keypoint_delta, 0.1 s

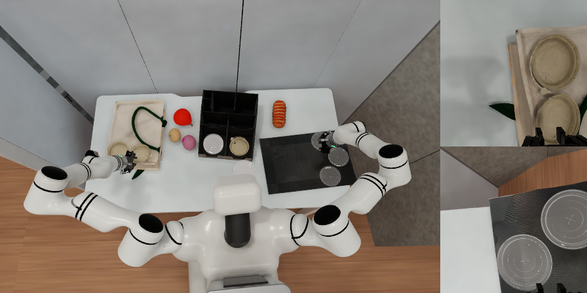R 439 1211 441, 0 98 19, -1 19 -98, 22. L -383 1158 355, 6 94 34, 15 -34 93, 23. Camera 1278, -1 94 34, 100 1 0

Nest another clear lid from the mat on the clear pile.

R509502500500499501499500492 L500500500499502496501499504
